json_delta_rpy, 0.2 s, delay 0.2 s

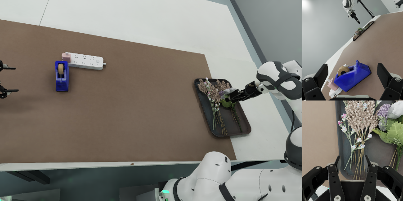R 428 -707 141, 3 30 -95, 10 -95 -29, 54. L 452 329 125, 11 -99 1, -72 -8 -69, 88. Camera -36 -5 851, 49 -27 -82, -8 -96 27

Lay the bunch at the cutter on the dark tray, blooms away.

{"right": {"position": {"x": 0.3, "y": -0.2, "z": -1.5}, "rotation": {"roll": 0.2, "pitch": -0.2, "yaw": -0.1}, "grip": 0.70}, "left": {"position": {"x": 0.3, "y": 0.1, "z": 0.2}}}
